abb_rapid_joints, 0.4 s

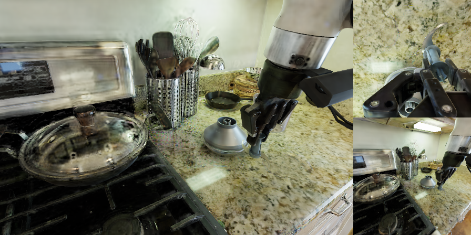R joints 3 -2 21 -147 -7 154 29, 444 189 118, 16 0 -99, -1 100 -1, 28. Camera 215 506 345, 79 -41 -46, -46 -89 1
MoveAbsJ [2.5,-2.5,21.5,-147.4,-7.2,153.8,29.0], vmax, fine, tool0;
g_MoveTo 27.5;

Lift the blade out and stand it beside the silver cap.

MoveAbsJ [3.2,4.8,21.3,-148.3,-19.6,161.8,42.0], vmax, fine, tool0;
g_MoveTo 0.3;
